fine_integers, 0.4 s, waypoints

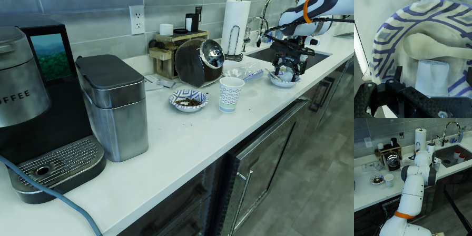R 690 -352 21, 1 -1 -100, 100 9 1, 88. Camera 91 566 404, 74 -40 -55, -46 -89 2
69000,-35226,2135,21184,23070,10,8839

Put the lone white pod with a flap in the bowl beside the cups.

68603,-35036,2231,21526,23014,-70,8842
